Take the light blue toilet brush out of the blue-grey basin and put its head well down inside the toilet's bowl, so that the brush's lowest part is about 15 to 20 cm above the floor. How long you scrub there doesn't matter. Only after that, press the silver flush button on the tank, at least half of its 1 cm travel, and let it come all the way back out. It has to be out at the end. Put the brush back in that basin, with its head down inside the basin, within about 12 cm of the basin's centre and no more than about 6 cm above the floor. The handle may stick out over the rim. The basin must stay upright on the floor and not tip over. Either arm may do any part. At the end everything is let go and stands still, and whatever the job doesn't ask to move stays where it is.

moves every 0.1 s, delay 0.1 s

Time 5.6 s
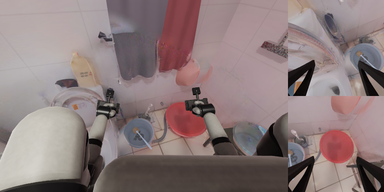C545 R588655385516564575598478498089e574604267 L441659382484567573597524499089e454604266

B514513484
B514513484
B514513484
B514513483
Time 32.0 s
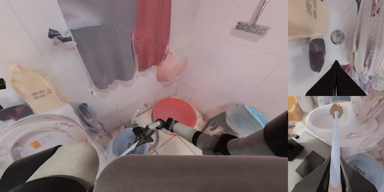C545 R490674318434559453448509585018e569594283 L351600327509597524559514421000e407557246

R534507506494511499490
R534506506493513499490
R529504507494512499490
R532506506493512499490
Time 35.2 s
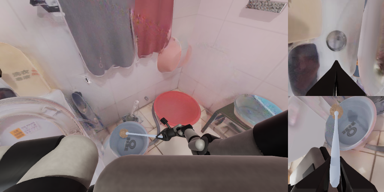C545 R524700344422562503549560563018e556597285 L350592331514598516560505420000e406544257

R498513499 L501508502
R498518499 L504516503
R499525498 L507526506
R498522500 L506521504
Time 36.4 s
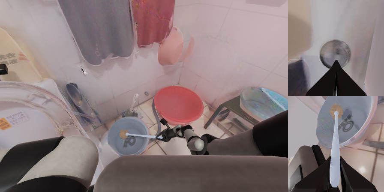C545 R523700343422562502550560562018e555597285 L354591335514598517559506419000e406546256

R500513500 L500504500
R500508499 L500504500
R500504500 L500504500
L499505500
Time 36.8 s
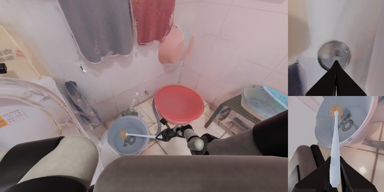C545 R523700343421562502549561562018e555597285 L354590335514598517559505419000e406545256

L500506500
L500506500
L500507499
L501507499
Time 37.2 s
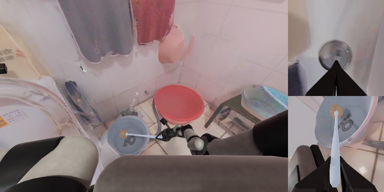C545 R523700343421562502549561562018e555597285 L354590335514598518559506419000e406545256

L501505499
L501505498
L501505498
L501505499
L501505499
L501505498
L501505498
R494511502500500501490 L499494497
R488519503 L497483496
R489519503 L497486497
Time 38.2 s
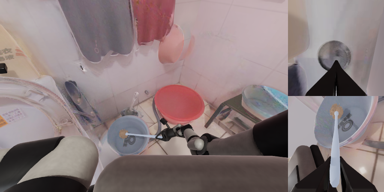C545 R522699343421561502549561562018e555597285 L354588334515598516559505419000e406544256

R491522505 L493478499501500502500
R491526505500499500490 L490475501
R492519504 L491472503
R497512504 L498481504
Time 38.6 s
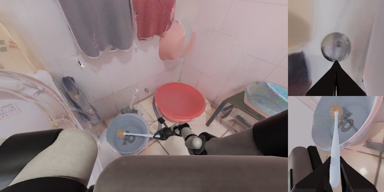C545 R518698344421561501548562562018e553596286 L351574333514598515560504420000e407537259

R501505503 L501486504503501501500
R501502502 L501494502
hold
hold
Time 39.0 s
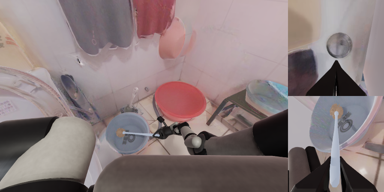C545 R518697345421561501548562563018e553596287 L350567334513598518560507420000e407532260

hold
hold
hold
R499502500 L500493501502501500500
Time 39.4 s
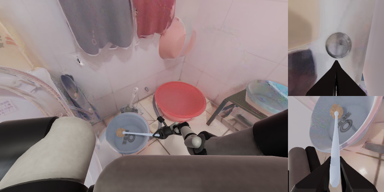C545 R518697345421561501548561563018e553596287 L350567334513598517560506420000e407532260

R499502500 L500494501
R499503500 L500496501
R500502500
R500502500 L500503499
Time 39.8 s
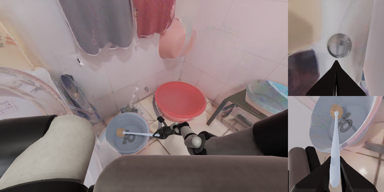C545 R518697345421561501548562563018e553596287 L351565335513598518558507419000e407531260

hold
hold
hold
R499502500
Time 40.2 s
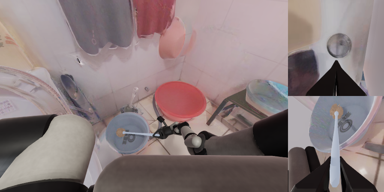C545 R518697345421561501548562563018e553596287 L351565334513597518558507419000e407531260

R499502501
R499509501
R499515501
R499513500
R499508500
R499503500500501499539
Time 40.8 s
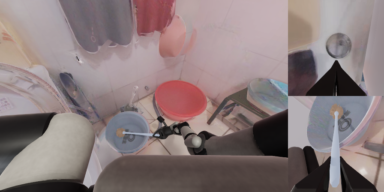C545 R518697345420561501548562563018e553596287 L351563334514597518559506420000e407528261

R499501500500501499539 L500498500
R499501500500501499533 L500497500
R500500500500500500512 L500498500
hold
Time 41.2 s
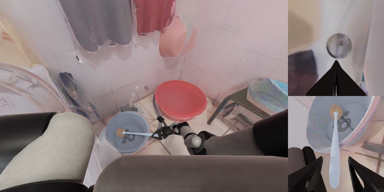C545 R518697345421561501548561563055e553596287 L351562334514597519559507419000e407528261

L500502499
hold
hold
hold
